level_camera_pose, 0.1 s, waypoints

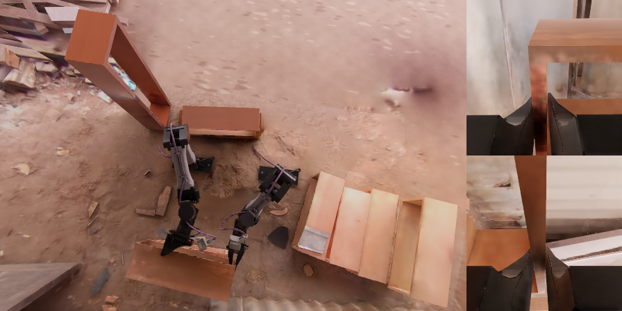R -260 1040 -135, -32 -2 -95, 0 -100 2, 11. L -2 1099 -208, -19 -33 -93, -98 0 20, 11. Camera 1340, 0 97 23, 100 0 0
R435760216468498405500400502011 L499775198481467407402500520011

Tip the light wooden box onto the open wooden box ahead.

R437759216470497405501400502038 L499774198481465408402500521038
